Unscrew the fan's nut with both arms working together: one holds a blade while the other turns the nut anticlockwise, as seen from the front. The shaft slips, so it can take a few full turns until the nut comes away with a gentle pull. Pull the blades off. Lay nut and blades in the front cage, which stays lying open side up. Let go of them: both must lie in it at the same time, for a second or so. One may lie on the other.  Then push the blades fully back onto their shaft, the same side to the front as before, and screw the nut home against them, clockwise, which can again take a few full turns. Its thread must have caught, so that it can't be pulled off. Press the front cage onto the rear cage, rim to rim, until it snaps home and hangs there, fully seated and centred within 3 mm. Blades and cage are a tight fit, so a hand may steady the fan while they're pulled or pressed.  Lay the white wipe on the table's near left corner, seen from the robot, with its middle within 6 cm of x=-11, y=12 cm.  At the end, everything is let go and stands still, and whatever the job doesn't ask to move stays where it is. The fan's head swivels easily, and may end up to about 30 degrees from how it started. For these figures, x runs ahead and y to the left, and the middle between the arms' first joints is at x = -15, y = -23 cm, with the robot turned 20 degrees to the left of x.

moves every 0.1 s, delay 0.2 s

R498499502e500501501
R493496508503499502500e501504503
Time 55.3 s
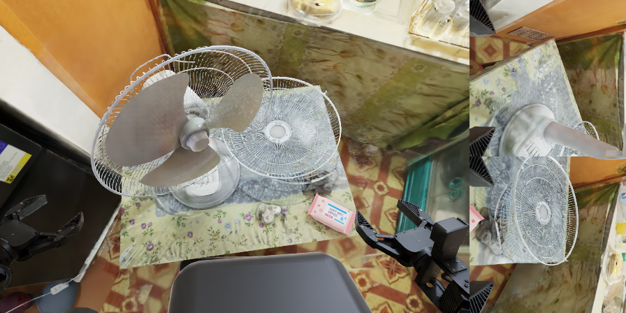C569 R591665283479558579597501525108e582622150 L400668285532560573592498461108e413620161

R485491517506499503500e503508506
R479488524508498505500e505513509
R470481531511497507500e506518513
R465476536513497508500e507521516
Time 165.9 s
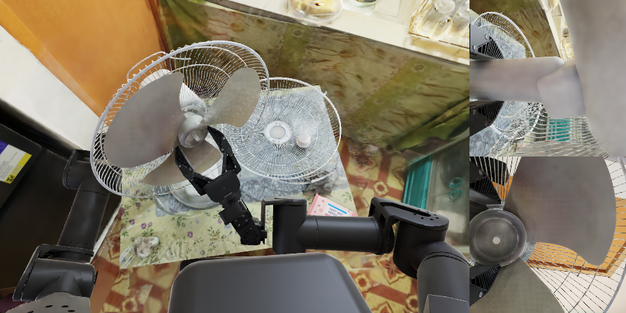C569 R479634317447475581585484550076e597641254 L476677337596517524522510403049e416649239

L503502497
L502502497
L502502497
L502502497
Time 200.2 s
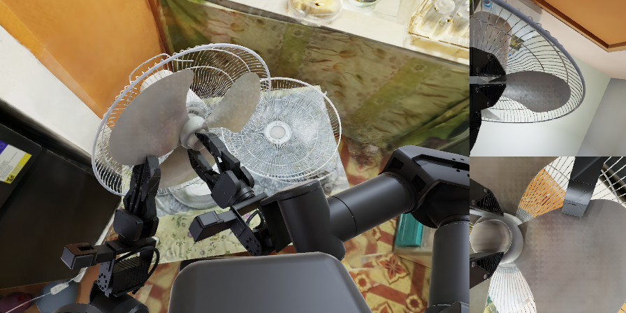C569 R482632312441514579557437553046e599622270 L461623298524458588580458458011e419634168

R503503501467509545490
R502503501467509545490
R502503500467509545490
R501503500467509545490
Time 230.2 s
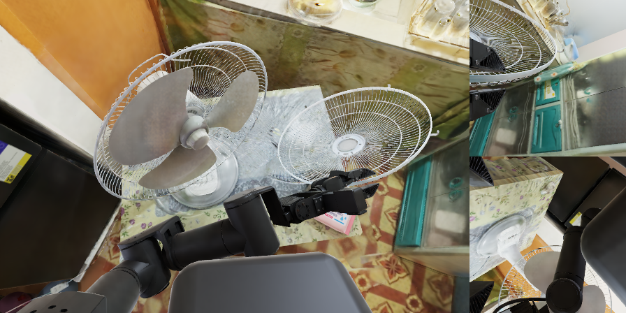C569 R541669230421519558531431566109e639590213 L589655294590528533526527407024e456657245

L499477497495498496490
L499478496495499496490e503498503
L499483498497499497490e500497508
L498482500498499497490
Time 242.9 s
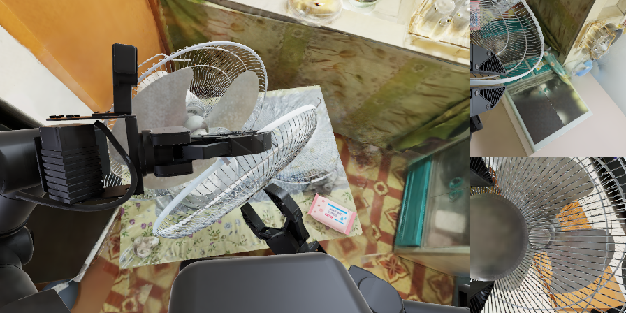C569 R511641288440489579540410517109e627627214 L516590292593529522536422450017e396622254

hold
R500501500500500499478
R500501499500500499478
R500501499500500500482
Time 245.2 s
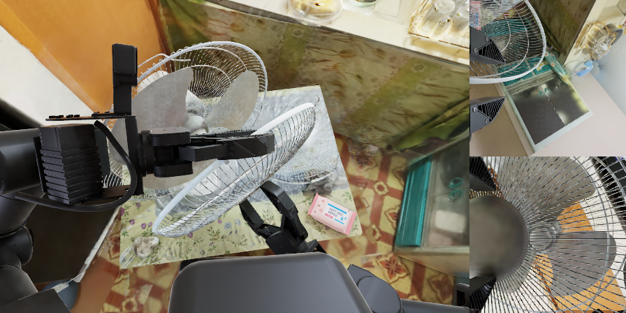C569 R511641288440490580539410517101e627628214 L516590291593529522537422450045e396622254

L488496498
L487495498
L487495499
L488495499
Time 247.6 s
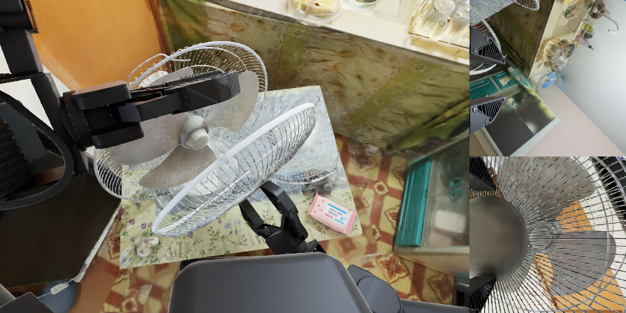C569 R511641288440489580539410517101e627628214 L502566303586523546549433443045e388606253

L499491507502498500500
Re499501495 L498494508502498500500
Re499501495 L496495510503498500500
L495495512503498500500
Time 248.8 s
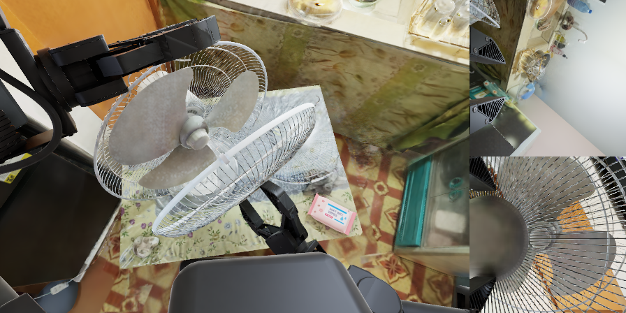C569 R511641288440489580539410517101e626628213 L496560316581517557554441440045e389605255

L491503512501499501500
L491503512502499501500
L491502512502499500500
L490503512502499500500
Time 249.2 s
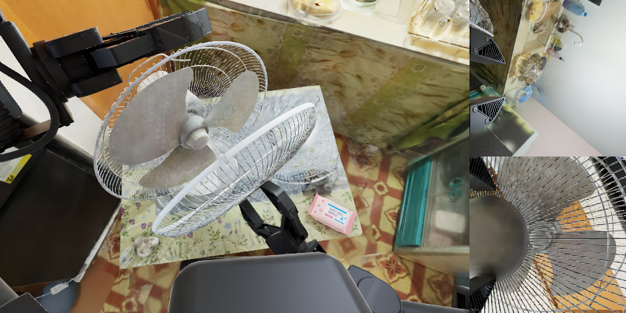C569 R511641288440489580539410517101e626628212 L493561320580516558555443439045e389605254

L492503509
L493505509
L492506509501499500500
L490507510
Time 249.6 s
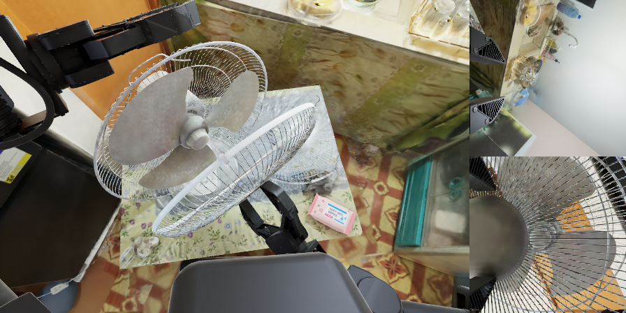C569 R511641288440489580539410517101e626628212 L489562325579515559556444439045e388607253

L490508509
L490508510501500500500
L491508510
L491507510
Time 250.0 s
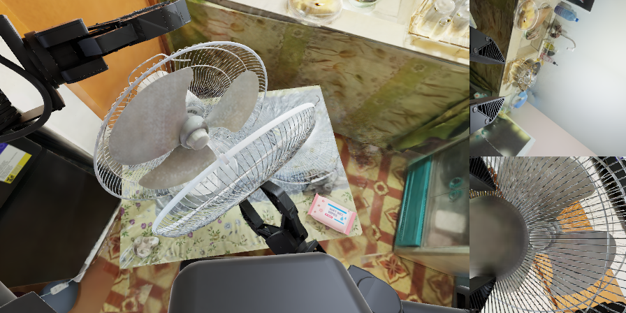C569 R511641288440489580539410517101e626628212 L485565328579514560556446438045e388608252

L492506508500500500500
L492507508
R500500500499500501490 L492509508501501500500
L492509508
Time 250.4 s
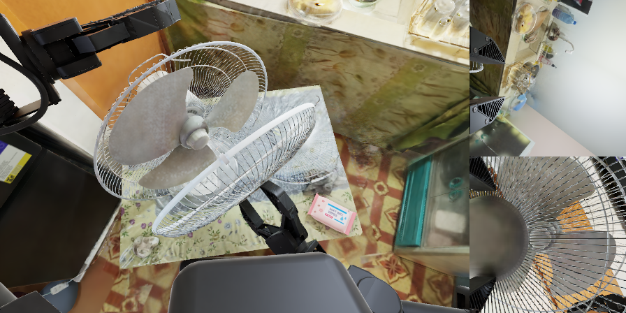C569 R511641288440489580539410517101e626628212 L482567331579514560557446438045e388609251

R500499501 L492509508
R499498501499500502490 L492509508
L491509508500501500500
R500498500 L491509508
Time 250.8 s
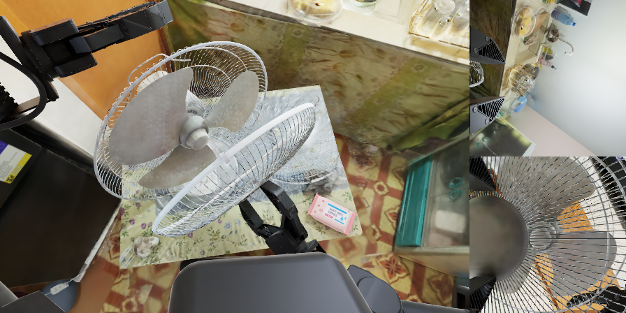C569 R511641288440490580540410519101e626628212 L478571335579513559556447437045e388611250

R500499500499500501490 L492508508
R499499501498500502490e499501495 L493509507500501500500
R499499501497500503490e499502495 L492510507
R499500501497500503490 L492510507
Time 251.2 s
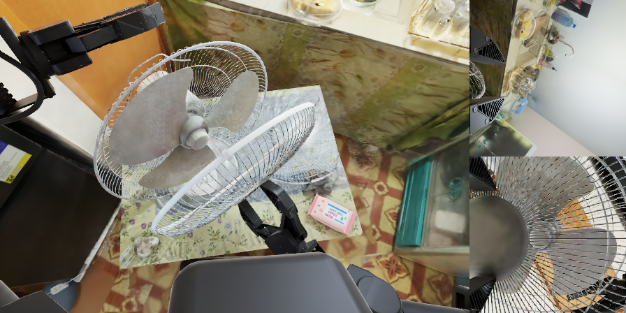C569 R510641288441490580542412520101e626629212 L474574338580513559556448435045e389613249

R499499501497499503490 L492510507500501500500
R499498501497500503490 L492510507
R499498501498500502490 L492510507
R499500501498500502490 L492510506500501500500
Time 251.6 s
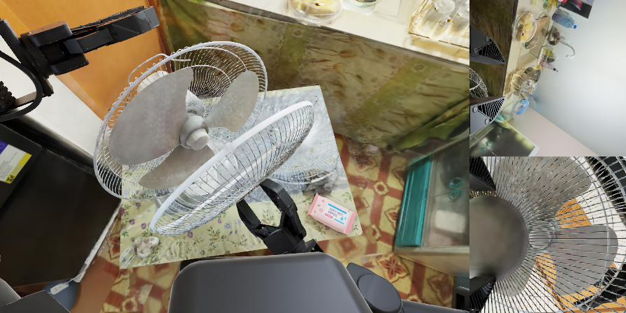C569 R510640289440491580545414524101e626629211 L471578341580513558556449435045e389614249

R498500501498500503490 L492510506
R498498501497500503490 L492510507
R498499501496499503490 L493511506500501500500
R499499501496499504490 L493511506
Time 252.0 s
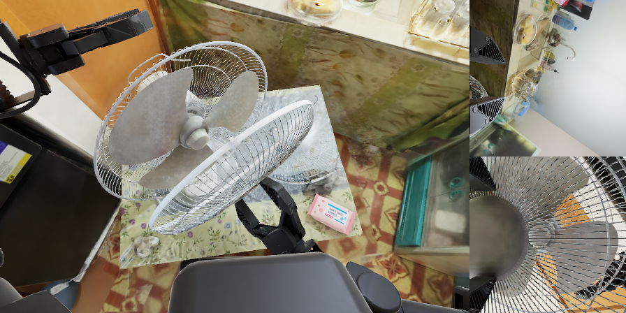C569 R509640289441491580548416526101e625630211 L467581343581513557555449434045e389615249

R499499501497500504490 L493511506500501499500
R499498502497500503490 L493511506
R498498501496499504490 L492512506500501500500
R497498501497499504490 L492511506
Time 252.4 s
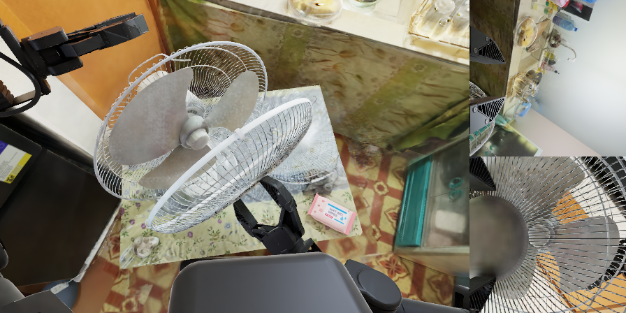C569 R509640290441493580552420531101e625630212 L464586346581513557554450433045e390617248

R498498501497500503490 L493510505
R498498501497500503490 L494511505500501500500
R498498501496500504490 L493512506
R498499501496499504490 L493512506500502500500
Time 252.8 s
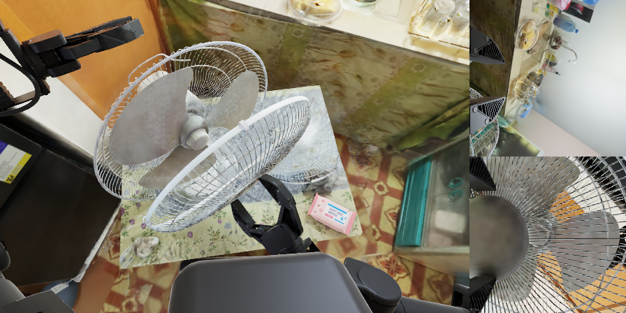C569 R508639290441493580555424535101e625630212 L461589348582513556554451432045e390618248

R498498501497499504490 L493512505
R498498502497500504490e498503495 L493512506
R498498501497500504490e497503495 L493513506
R498499500496499504490 L492513505500501500500
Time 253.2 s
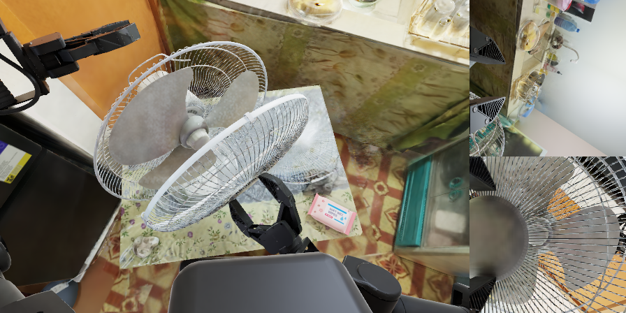C569 R507639291441494580559429538101e625631212 L457594351583513554553451431045e390618248

R498499501496499503490 L493512505
R498498501497499503490 L493513505
R498499501496500504490 L493513505499501500500
R498499501496500504490 L492514505500502501500
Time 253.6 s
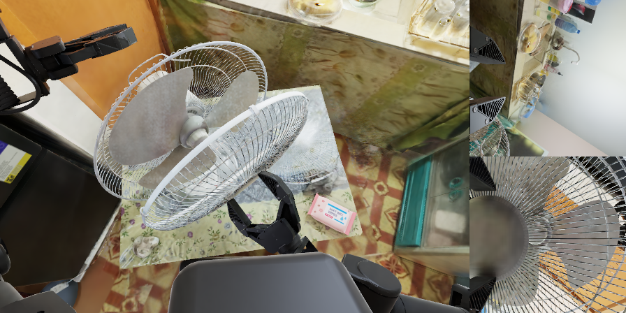C569 R506639291440496580562434543101e624632211 L454599353584512553552451430045e390618247

R498498501496500504490 L492512506
R497498501497499504490 L493512505
R497497500497499504490 L493512505
R498499501496499503490 L493513505500501500500
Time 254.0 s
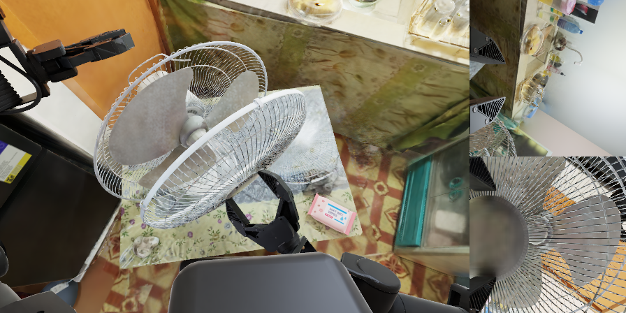C569 R506638292440496580565439546101e623632211 L451603355584513552551452429045e390618247

R498498501496499504490 L493513505
R497498501497500504490 L493513505500501500500
R497498501497500504490 L493512504
R498499501496500503490 L493513504500501501500
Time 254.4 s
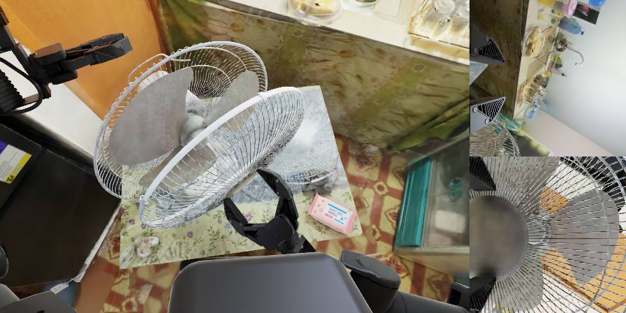C569 R505637292440497580567445549101e623633211 L448608357585512551550453428045e390618246

R498498501496500503490 L493513504
R497498501496499504490 L494513505500501500500
R497499501496499504490 L494512505501501500500
R497498501497500504490e495505495 L494513505
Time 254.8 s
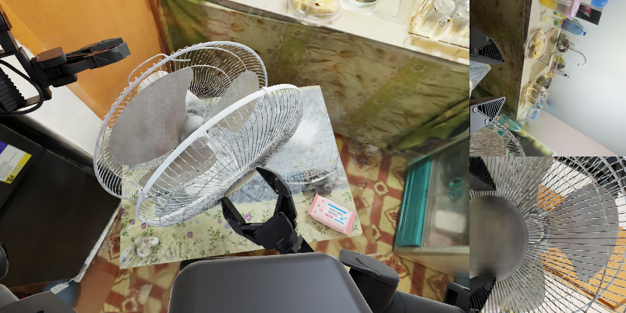C569 R504637293440499580570451552101e622634210 L445613358586513550550454427045e390618247

R497498500497500503490e495505495 L495512504500501500500
R497499500496499503490 L495513503500502500500
R497499501496499504490 L495512504
R497498501496500504490 L496513504501501501500
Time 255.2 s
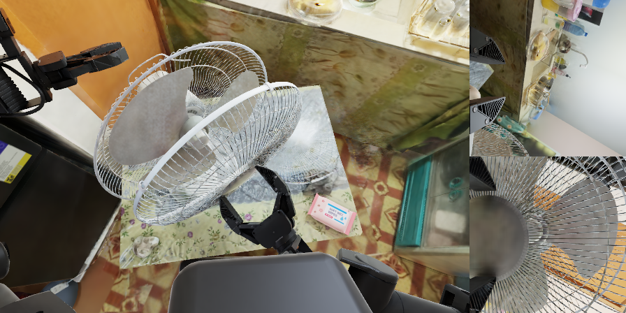C569 R503637293440500580572456554101e620636209 L442617360586513549549455425045e390618247

R496497501496500504490 L496513503
R496498501496500503490 L496514503501502500500
R497498501497500503490 L496514503e507506505
R497498501497499504490 L496514504500501500500
